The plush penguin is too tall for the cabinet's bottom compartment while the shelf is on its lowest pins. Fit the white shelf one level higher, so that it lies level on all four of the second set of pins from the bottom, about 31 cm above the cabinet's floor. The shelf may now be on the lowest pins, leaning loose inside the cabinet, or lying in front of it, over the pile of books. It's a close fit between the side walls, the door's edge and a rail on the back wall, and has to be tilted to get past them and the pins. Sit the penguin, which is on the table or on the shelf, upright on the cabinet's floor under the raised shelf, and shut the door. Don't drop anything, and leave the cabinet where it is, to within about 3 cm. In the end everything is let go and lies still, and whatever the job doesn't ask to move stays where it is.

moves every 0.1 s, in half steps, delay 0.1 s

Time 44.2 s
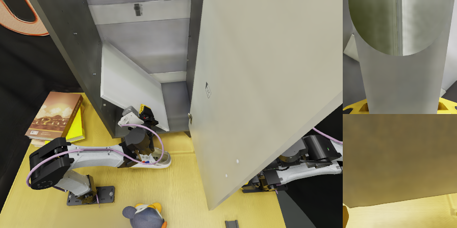C557 R546662301412547500499499600093 L468661366482495598582444513016

L541488496508514483490
L543488496508514483490
L545490496508514481490
L547490496508514481490
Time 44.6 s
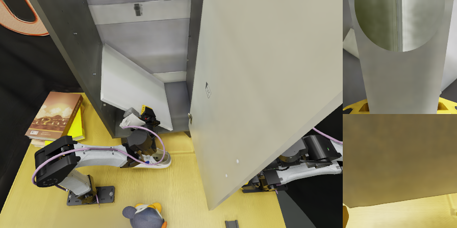C557 R546662301412547500499499600093 L469663366481495598577437512016

L543486496507514485490
L537482495507514489490
L533478493505514492490
L533478493505514492490
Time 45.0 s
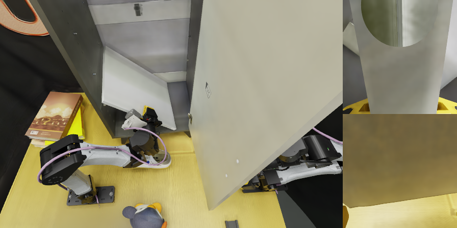C557 R546662301412547500499499600093 L471664366480495598574433511016

L533478493505514494490
L533476495505516494490
L531476495507514495490
L524478498507512495490
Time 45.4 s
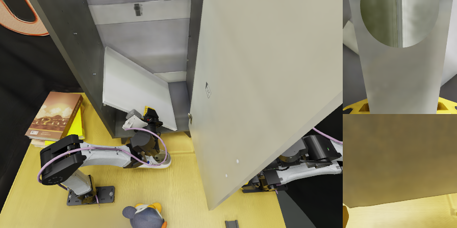C557 R546662301412547500499499600093 L472664366482495598574433511016

L516480499507510493490
L510480501505508492490
L502482500505504490490
L496484502503500490490
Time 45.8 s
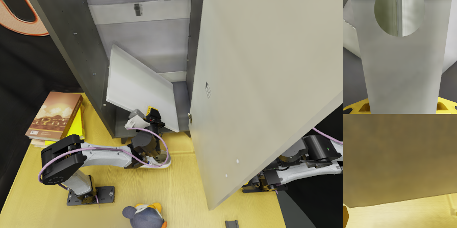C557 R546662301412547500499499600093 L475664366486495599575435507016

L494484499503498490490
L492486499503498490490
L492486499503498490490
L492486499503498490490
L492486499503498490490
L492486499503498490490
L492486499503498490490
L492486499503498490490
L492486499503498490490
L494488499503498490490
L494488499503498492490
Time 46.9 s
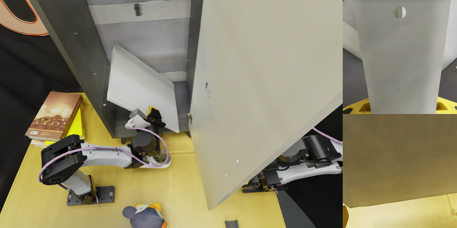C557 R546662301412547500499499600093 L476663366488494599576435505016

L494490499503498492490
L494492499
L496494500
L498496500
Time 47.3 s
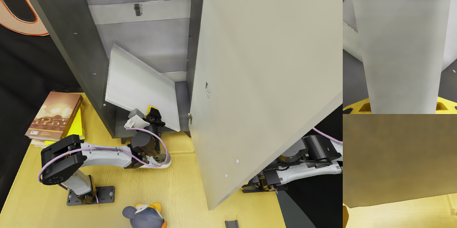C557 R546662301412547500499499600093 L476662365488493599573432505016

hold
hold
L502504500
L502504500
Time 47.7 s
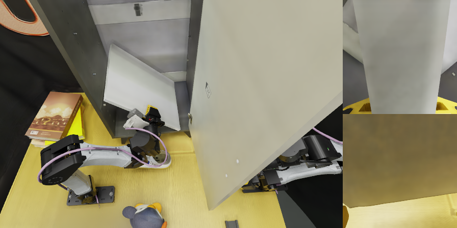C557 R546662301412547500499499600093 L475661365486493599572431505016

L502504500
L502504500
L502504500
hold
L502504500
L504482500500500498490
L504462500503500494490
L506440503505500488490
L504424502505500486490
L504418500505500488490
L506420501505500492490
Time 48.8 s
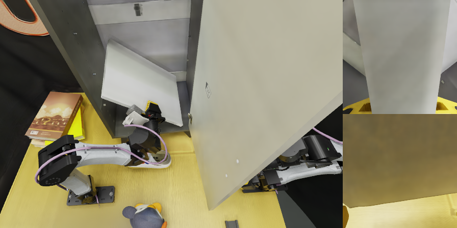C557 R546662301412547500499499600094 L476655366486492599568427504016

L508424501502500496490
L512428503502500502490
L514428503501502506490
L516426501501504510490
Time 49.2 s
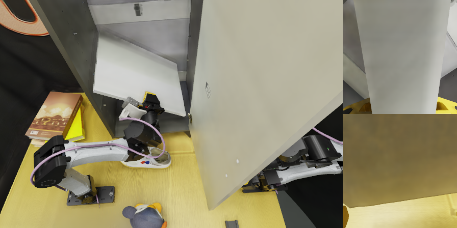C557 R546662301412547500499499600094 L476641366483490598560420502016

L516422501503506512490
L518420502503506514490
L520420502505508516490
L522420502505508516490
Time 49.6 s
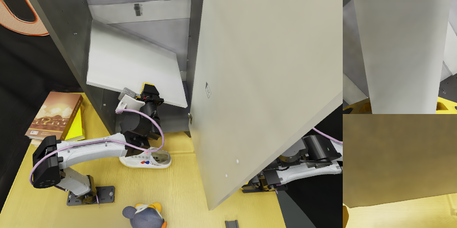C557 R546662301412547500499499600094 L475627366480489597557418503016

L524424502504510518490
L526424502506510519490
L528426503508510519490
L530430503512510521490
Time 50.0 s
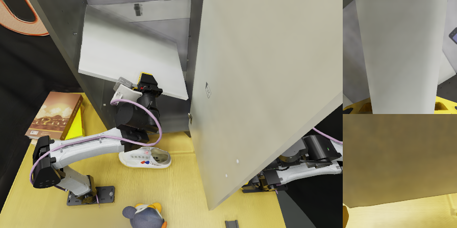C557 R546662301412547500499499600094 L475614365479488597556417501016

L536436503514510521490
L538438505516510522490
L542438506522510520490
L536430501527510516490
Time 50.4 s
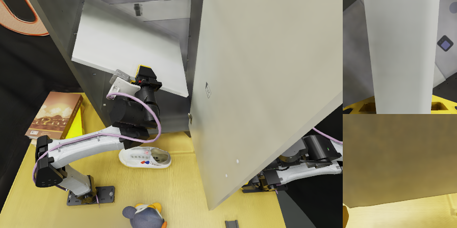C557 R546662301412547500499499600094 L475606364479486597557418500016

L538434499533512515490
L550444501536512519490
L548442498542512520490
L549432496547514518490
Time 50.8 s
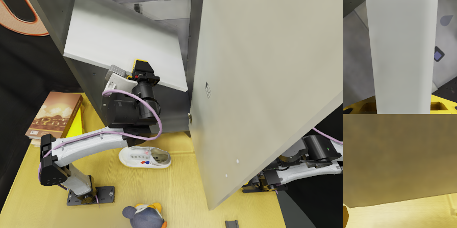C557 R546662301412547500499499600094 L473600363476482595555416498016

L549434496544516520490
L549436496542516522490
L549438496542518522490
L549440496542518522490
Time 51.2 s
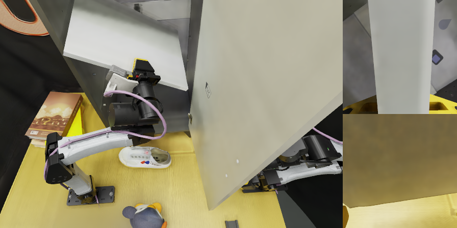C557 R546662301412547500499499600094 L473599363474481595554416498016

L551440497542520522490
L551440497542520520490
L551440497540520520490
L551442497540520522490
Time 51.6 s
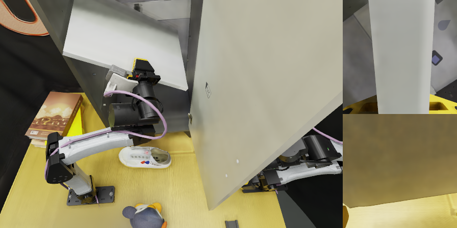C557 R546662301412547500499499600094 L473598363473480594554416498016

L549448496538518522490
L547454494534518523490
L547458492530516523490
L547464492528516523490
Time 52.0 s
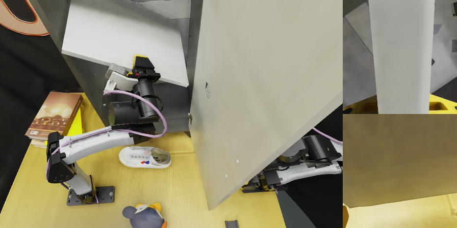C557 R546662301412547500499499600094 L474596364475475593554416492016

L543468492524514522490
L539468491524514520490
L535468491525514516490
L529466489525512514490
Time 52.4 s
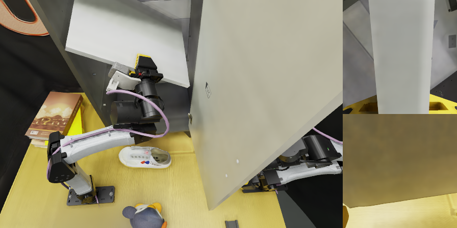C557 R546662301412547500499499600094 L476596364477473593557418491016

L525464488525512510490
L521464488525512508490
L519464490525512508490
L517462489525512508490
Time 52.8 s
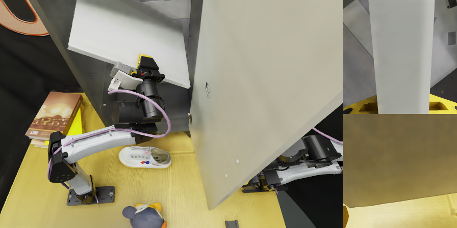C557 R546662301412547500499499600094 L477596364477473594559419491016

L517462488525512508490
L519462488525512508490
L519462488525512508490
L519464490523512508490
L521464490523512510490
L521464490523512510490
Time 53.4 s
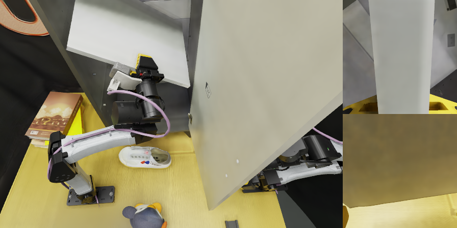C557 R546662301412547500499499600094 L476596364477472593558419490016

L521464490523512510490
L522470500521510510490
L521474508521510510490
L523476512519510510490
L524480518519508510490
L524482520517508510490
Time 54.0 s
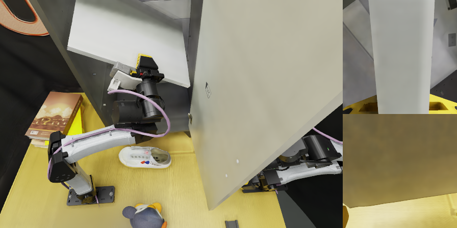C557 R546662301412547500499499600094 L476596365477473593558419491016

L526484518517508508490
L529486517517508508490
L531488517517510508490
L533486513517510508490
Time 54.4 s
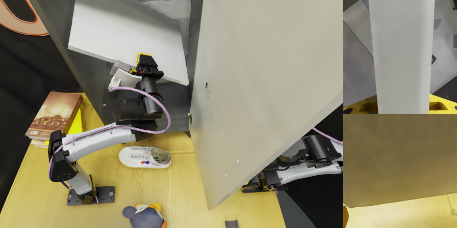C557 R546662301412547500499499600094 L476598368475473593558419492016

L533484511520510506490
L537482507520508504490
L540480506522508504490
L540478504522508502490
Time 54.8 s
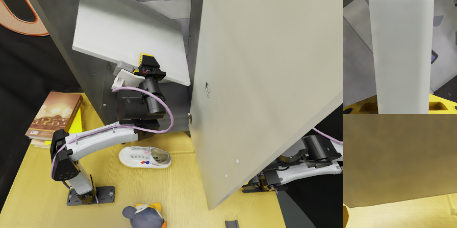C557 R546662301412547500499499600094 L477600369475473593558419492016

L534472501522508502490
L524464496522508496490
L517460489525508492490
L509454489525508490490
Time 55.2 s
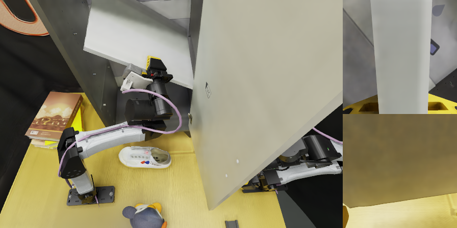C557 R546662301412547500499499600094 L482603371475473593559420493016

L505452488525508492490
L505450488523508494490
L505450488523510494490
L507450491522510496490
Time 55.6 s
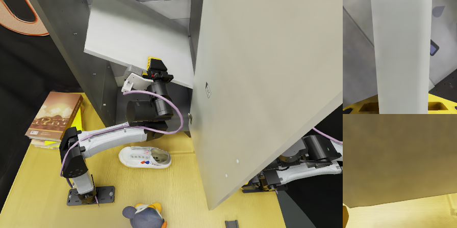C557 R546662301412547500499499600094 L482604370475472593558419492016

L507452491522508496490
L509454491522510498490
L511460491520510500490
L515470493518508506490
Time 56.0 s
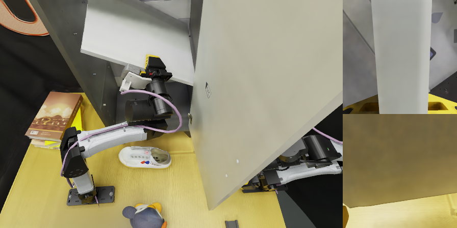C557 R546662301412547500499499600094 L481601370473472592554417490016

L519474494517508508490
L518474496517508510490
L518474496517508510490
L518476496515508509490
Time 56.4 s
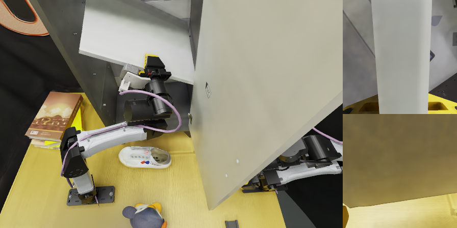C557 R546662301412547500499499600094 L481600370473472592553416490016

L520476496515508509490
L520476496517508510490
L518476496517508510490
L518476496515508509490
L519474494517508510490
L517474493517508510490
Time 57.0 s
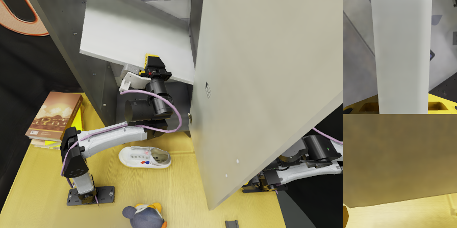C557 R546662301412547500499499600094 L481601370473472592553416490016

L517474493517508510490
L515474493517508508490
L515474493517508508490
L515474493515510507490
L515476493513510507490
L515476493513512507490
L513476493513512507490
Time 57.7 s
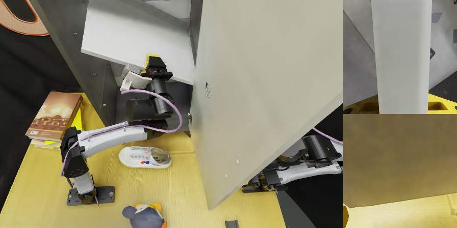C557 R546662301412547500499499600094 L482601370474472592554416490016

L509476491512514505490
L505476490512514505490
L505478490510514505490
L507480491510516503490
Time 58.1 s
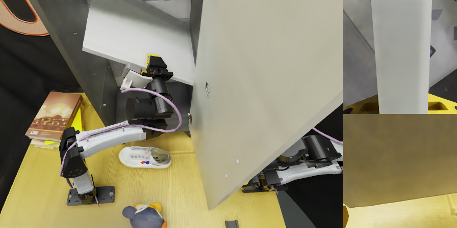C557 R546662301412547500499499600094 L482601371475473593555417490016

L509482489510516503490
L509484489508516503490
L511484487508516503490
L513486487508518503490
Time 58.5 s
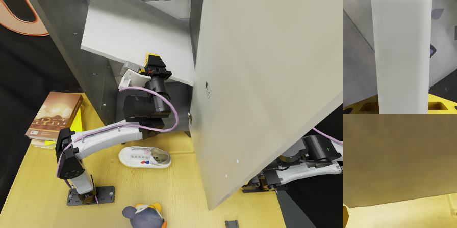C557 R546662301412547500499499600094 L481601371476474594555417491016

L515488487508516503490
L515488487510516503490
L517488488510514501490
L517488486510514501490
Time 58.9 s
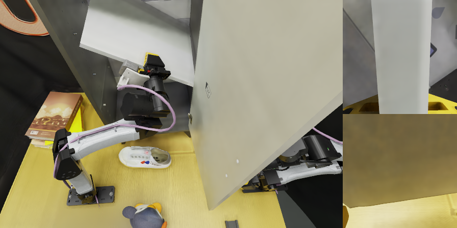C557 R546662301412547500499499600094 L481601371478475594555417491016

L517486488512514501490
L517484488512514501490
L519482488512512503490
L519480490512512503490
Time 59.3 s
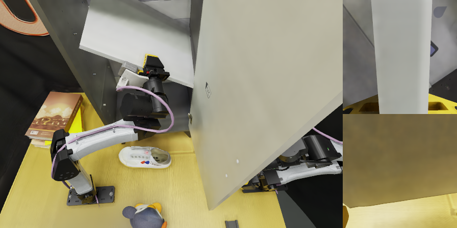C557 R546662301412547500499499600094 L480602371478476595554416491016

L519480490512512503490
L519480490512512503490
L519480490512512503490
L519480490512512503490
L519480490512512503490
L517474491510512503490
L516470495508510503490
L514466497506510503490
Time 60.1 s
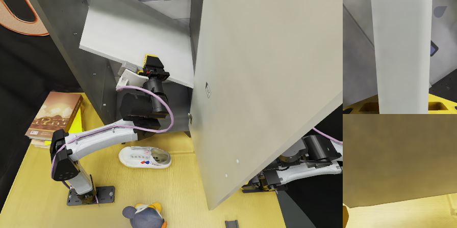C557 R546662301412547500499499600094 L480602371478476595555417491016

L514460499506510501490
L512458501504510500490
L512458503504510498490
L512460505504512496490
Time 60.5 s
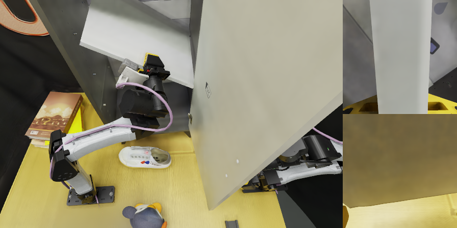C557 R546662301412547500499499600094 L481601371479479595557418494016

L509462509507512495490
L509466511507512495490
L509470511507512495490
L511474513507512495490
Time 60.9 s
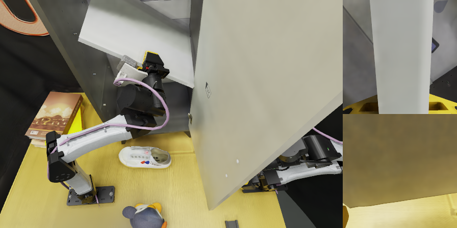C557 R546662301412547500499499600094 L481599371481481596557418495016

L509476513507512495490
L509476513507512495490
L509476515507512495490
L509476515507512495490
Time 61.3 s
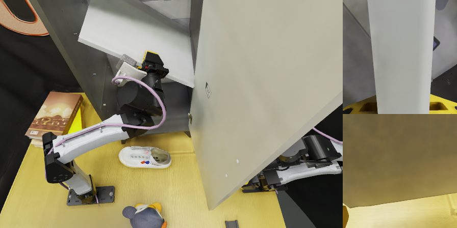C557 R546662301412547500499499600094 L481599371483483597556417496016

L507478515507512495490
L507478515507512495490
L507480515507514495490
L505480516507512495490
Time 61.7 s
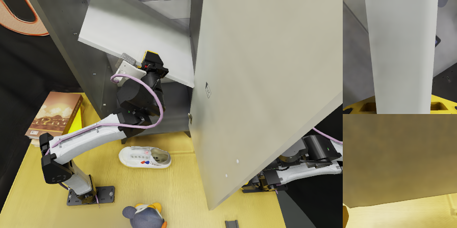C557 R546662301412547500499499600094 L481599371485485598556418497016

L505480516505512492490
L505480516505512494490
L505482516505512494490
L505482516507510493490
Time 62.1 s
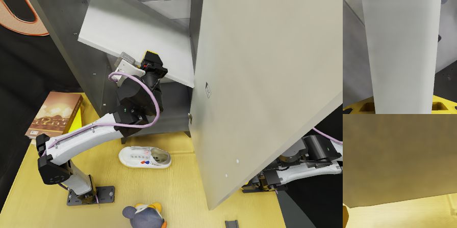C557 R546662301412547500499499600094 L481599370487487598556417497016

L505482516507510495490
L505480516509508495490
L505480516509508495490
L507480515509508495490
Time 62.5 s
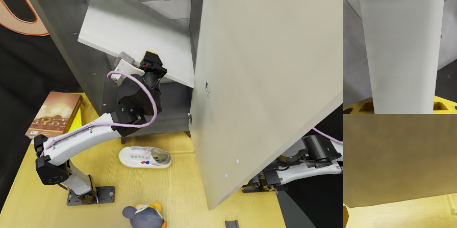C557 R546662301412547500499499600094 L481599370488488599556417497016

L507480515509508495490
L507480515509508495490
L507480515509508495490
L507480515509508495490
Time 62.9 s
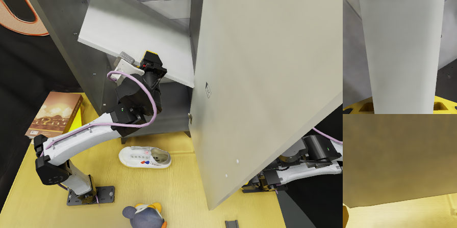C557 R546662301412547500499499600094 L481599370489488599556417497016

L507480515509508495490
L507480515511506495490
L507480515511506495490
L507480515511506495490
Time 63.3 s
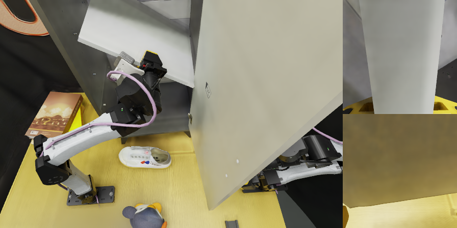C557 R546662301412547500499499600094 L481599370489489599556417497016

L507480515509508495490
L507480515507510495490
L507480515507512495490
L507480515507512495490
L507482515505512494490
L507480515505512494490
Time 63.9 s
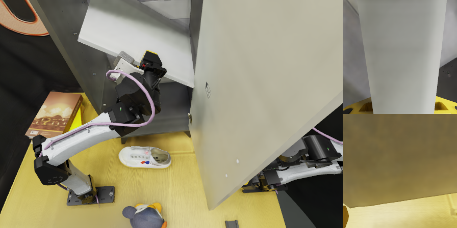C557 R546662301412547500499499600094 L481599370490490599556417497016

L507480515505514494490
L505482514505514494490
L505480514505514492490
L505480514505512494490
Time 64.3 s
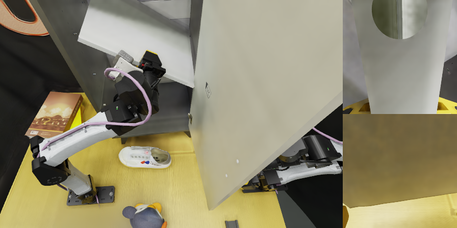C557 R546662301412547500499499600094 L481599370493491599556417497016

L505480514505512494490
L505480514505512494490
L505480514505512494490
L505480514505512494490
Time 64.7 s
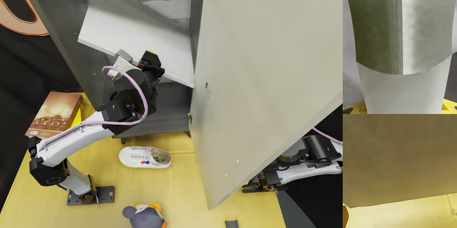C557 R546662301412547500499499600094 L481599370496493600556417496016

L505480514505510494490
L503480514503510494490
L505482514503512494490
L505484516503512494490
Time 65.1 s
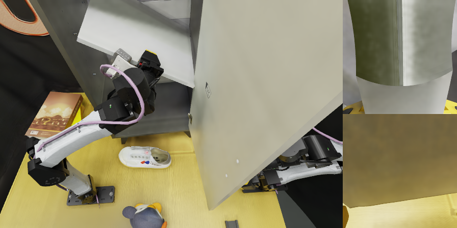C557 R546662301412547500499499600094 L481599370498494600555417497016

L506486519503512494490
L508488521503512494490
L510490521502512496490
L512490521504512496490
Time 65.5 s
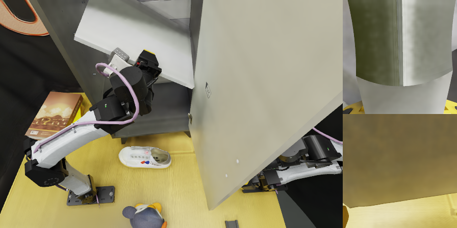C557 R546662301412547500499499600094 L480598369500496600555416497016

L512490517508510497490
L513490513512508497490
L511488507516506497490
L512486503518504498490
